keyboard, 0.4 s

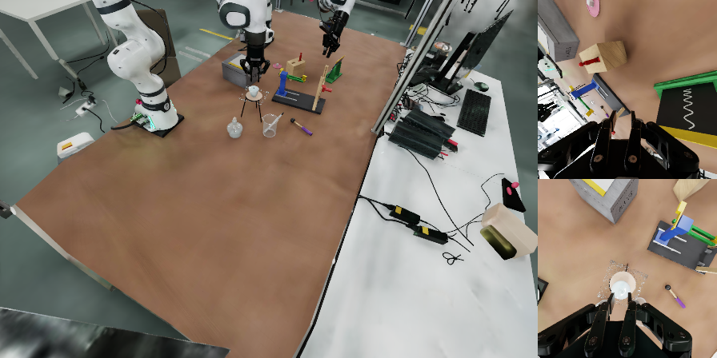R -23 655 1047, 0 100 1, 100 0 7, 30. L 394 714 1441, -30 75 -60, 79 54 28, 33. Camera 876, 5 81 58, 100 -7 0

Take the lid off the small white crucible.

R> x1 L> a26 f6 w32 i4 e7 l7
